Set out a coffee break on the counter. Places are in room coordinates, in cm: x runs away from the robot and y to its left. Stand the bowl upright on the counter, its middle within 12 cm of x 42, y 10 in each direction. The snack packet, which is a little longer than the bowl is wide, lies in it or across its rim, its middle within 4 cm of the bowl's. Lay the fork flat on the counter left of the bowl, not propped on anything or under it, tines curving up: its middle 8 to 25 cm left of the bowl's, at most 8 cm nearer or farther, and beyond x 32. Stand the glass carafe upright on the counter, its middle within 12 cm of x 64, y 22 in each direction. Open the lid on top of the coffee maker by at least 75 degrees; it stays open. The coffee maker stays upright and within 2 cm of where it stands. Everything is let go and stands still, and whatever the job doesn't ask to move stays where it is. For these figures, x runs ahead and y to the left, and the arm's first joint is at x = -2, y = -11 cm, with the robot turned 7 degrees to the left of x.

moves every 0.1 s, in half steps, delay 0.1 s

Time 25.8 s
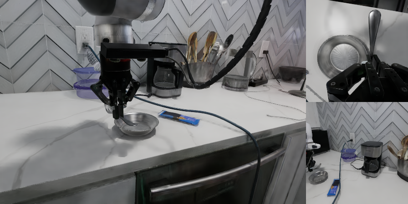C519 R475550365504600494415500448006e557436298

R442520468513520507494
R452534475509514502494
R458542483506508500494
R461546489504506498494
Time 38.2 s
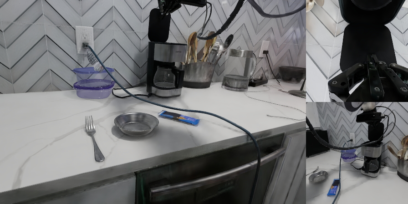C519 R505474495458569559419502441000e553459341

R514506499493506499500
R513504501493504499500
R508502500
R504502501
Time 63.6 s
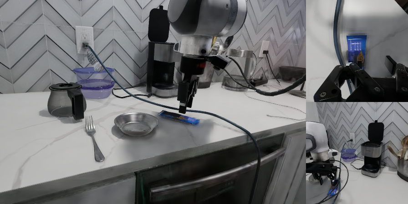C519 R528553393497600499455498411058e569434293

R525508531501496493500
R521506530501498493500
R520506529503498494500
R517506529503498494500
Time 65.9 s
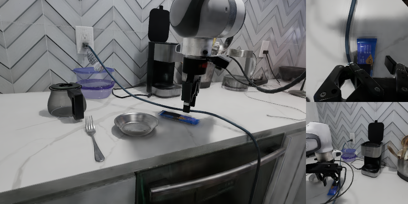C519 R532554397500600500456500410058e568435296

R498504496
hold
hold
hold
hold
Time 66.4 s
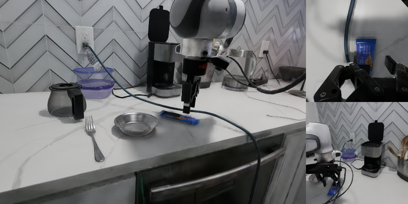C519 R531554397500600500456500410058e568435297

hold
R500522506
R500540511500498500500
R500544511
R500552511
R499550513
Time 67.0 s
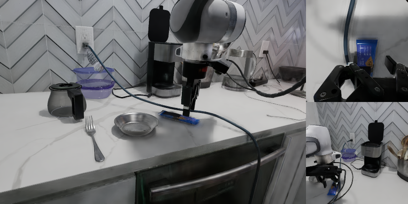C519 R532558397500600501457501410058e568435298

R499548510
R499536510
R499524510
R499516510
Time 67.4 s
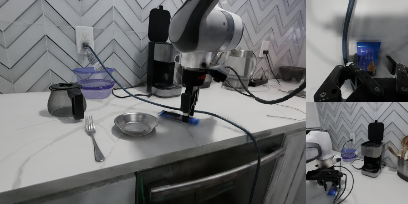C519 R532563397500600501457500410058e567435301

R499510510
R499508507
R499510507499498501460
R499508507499498501460
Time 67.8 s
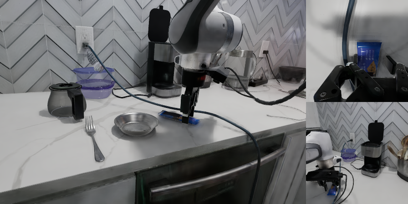C519 R532564397500600501457501410055e567436301

R499508507499500501460
R499504507499500501460
R500502506497502500461
R500502506497502500462
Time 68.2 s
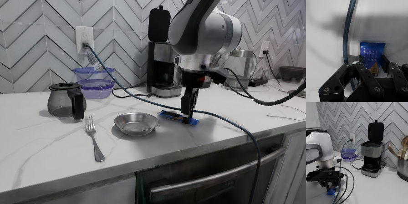C519 R531564398500600501458501409038e566436302

R500502503499502499462
hold
R500502497
R501502496
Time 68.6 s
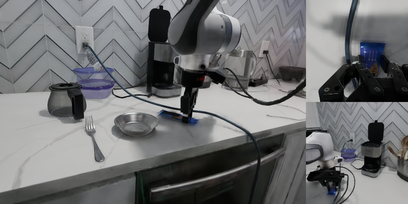C519 R531564399500600501458501409038e566436303

R501502496
R497496489499484499490
R494488483499466499490
R492484479499456499490
R489478476499452499490
R491480478500464500490
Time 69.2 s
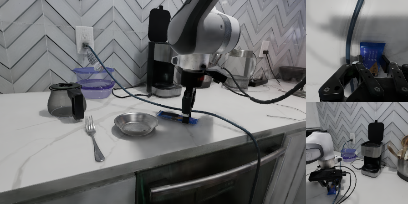C519 R530564398500600500473500404038e566436303

R494480480500478500490
R498480485501488501490
R499480486501494501490
R499480486
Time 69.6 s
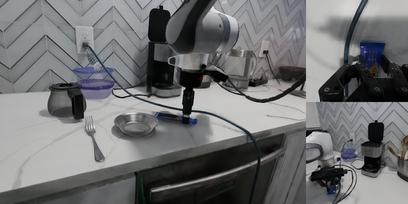C519 R530564398500600500481500402038e566436302

R499480486
R501480487
R500484489
R501490490
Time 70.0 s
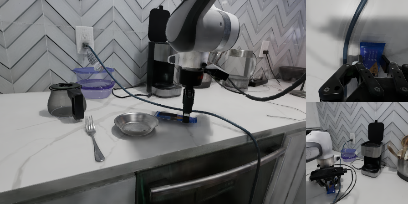C519 R530562397500600500482500402038e567435301

R500496494
hold
hold
R499504504
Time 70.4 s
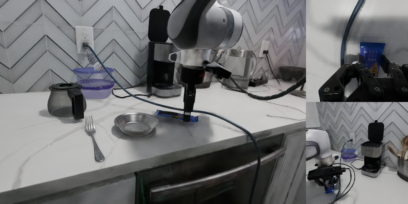C519 R530561395500600500482500402038e567435299

R499504504
R499504504
R499504504
R499504504
R499504504
R499504504
R499504504
R499502504
R497502506
R499500507
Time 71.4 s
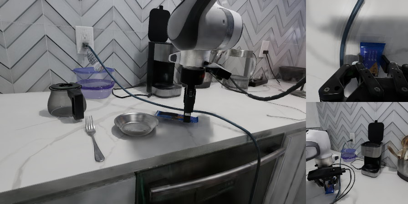C519 R530562395500600500482500402038e567435299

R499498507
R499498507
R499498507
R499500504
hold
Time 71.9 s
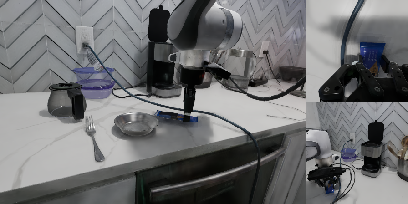C519 R530561396500600500482500402038e567435299

hold
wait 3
R497450500
R496400502
R465380476
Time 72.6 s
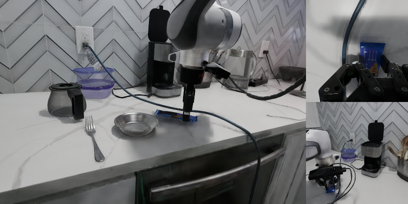C519 R529559397499600501482501402038e568435298

R437376447
R419416426
R414456416
R422488417496504496490
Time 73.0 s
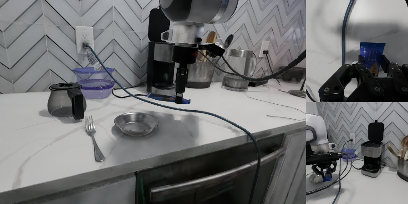C519 R517544392498600502484502401038e569434292

R448504433496504496490
R455518437496506496490
R455526440497506497490
R449530440497506497490
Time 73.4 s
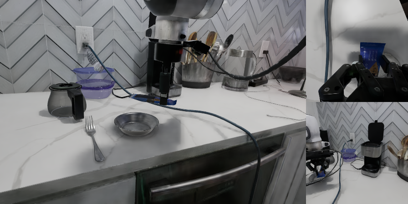C519 R507545384499600500485500401038e568434290

R451530447500506497490
R460534458500506497490
R472536469501506499490
R481534477501506499490
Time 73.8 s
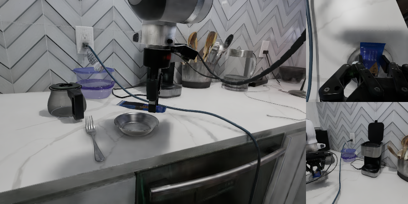C519 R500549378499600500485499401038e566434291

R486532479501506499490
R491524483501506499490
R497520486501506499490
R500520489501506499490
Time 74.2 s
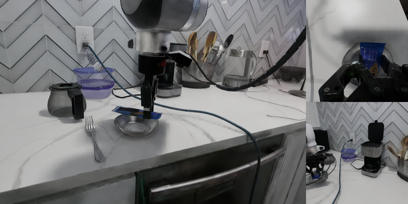C519 R497553377499600499485499401038e565434292

R502522489501506499490
R502524489
R501526487
R501520487
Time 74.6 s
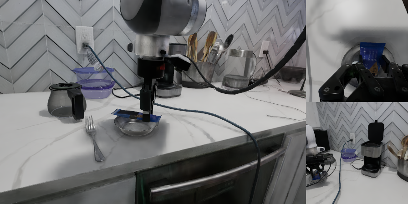C519 R497555377499600499484499401038e564435294

R502512489
R502506489
R505504488
R505502488
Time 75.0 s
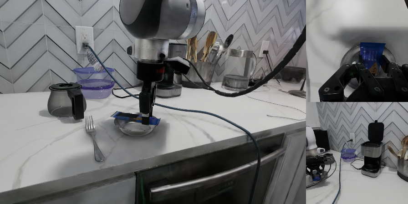C519 R497557377499600499484499401038e564435294

R505502488
R504502490
R507502490
R507502493
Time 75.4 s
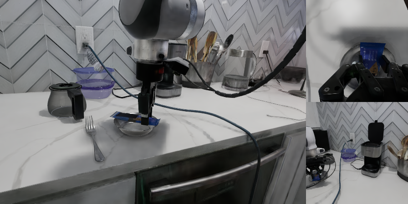C519 R497557376499600499482499402038e564435294

R508502494
R508500497
R507500498
R504500501
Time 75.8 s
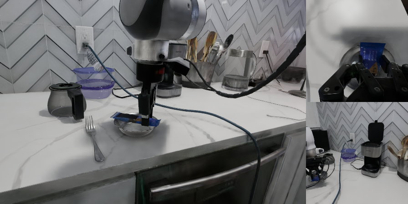C519 R497557375499600500482500402038e564435293

hold
hold
hold
R500500503500500500526
R500500503500500500526
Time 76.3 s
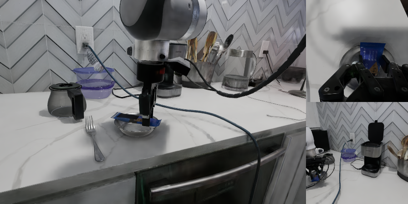C519 R498557375500600500482500402038e564435293

R500500503500500500526
R500500503500500500525
R500500503500500500517
R499498504500500500509
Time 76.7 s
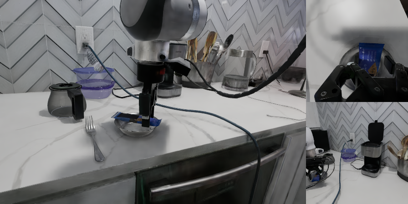C519 R498557375500600500482500402063e564435293

R499498504
R499498504
R499498504
R499498504
R499498504
R497498503
R497498503
R497450503500500500520
R499402501500500500520
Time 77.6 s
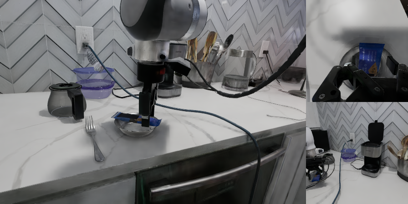C519 R497556376500600501482500402066e565434292

R501356499499500499518
R504328493499500499509
R505322488
R506330484
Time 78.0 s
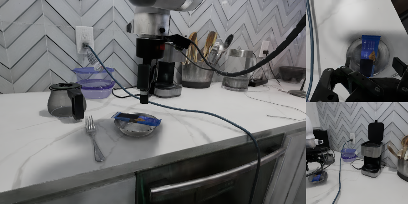C519 R497535377500600502482502402084e568434286

R506384484
R504438484
R502482486494498500500
R501504487493498499500
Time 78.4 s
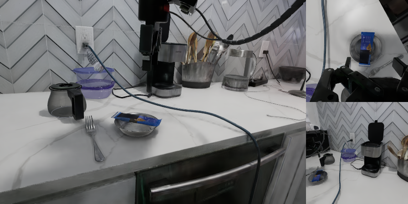C519 R497520377500600503481503402084e572434281

R501506487493498499500
R501506487494498500500
R498504490494498500500
R497502492
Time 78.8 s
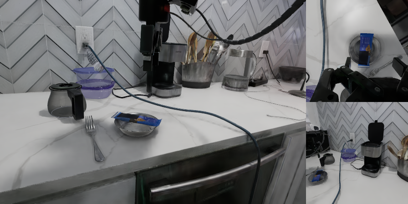C519 R498521376501600501481502402084e572434281

R495500493
R494498497
R496498499
R497498500
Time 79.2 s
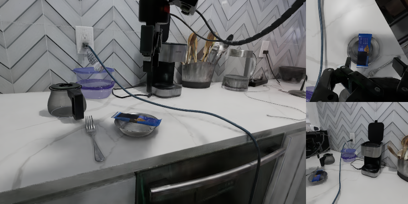C519 R498521375500600500482500402084e571434282

hold
hold
hold
hold
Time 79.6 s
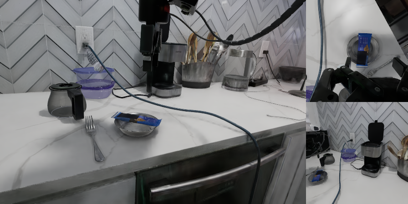C519 R498521376500600500482500402084e571434282

hold
hold
hold
hold
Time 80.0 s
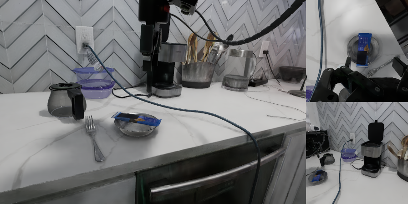C519 R498521376500600500482500402084e571434282

hold
hold
hold
hold
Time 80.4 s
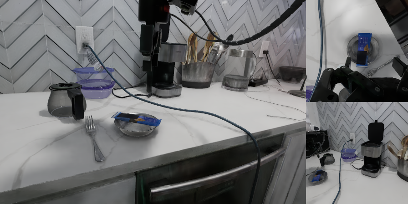C519 R498521376500600500482500402084e571434282

hold
hold
hold
hold
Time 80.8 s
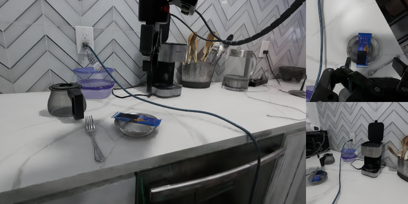C519 R498521376500600500482500402084e571434282

done
